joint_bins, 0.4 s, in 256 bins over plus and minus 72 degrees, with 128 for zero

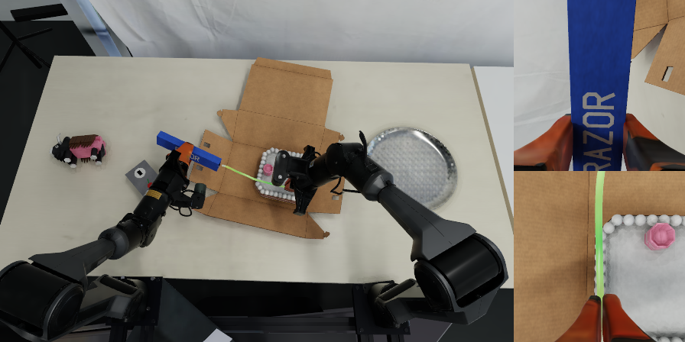R joints 21 95 -59 27 50 -67, 257 -75 121, 5 38 -92, 98 -18 -2, 4. L joints -23 83 -15 -1 -48 98, 331 177 151, 91 -32 -26, -19 25 -95, 34. Camera -5 -2 885, 37 1 -93, 2 -100 0

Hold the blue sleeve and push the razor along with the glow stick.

128 128 128 128 128 128 0 108 131 126 102 125 139 0
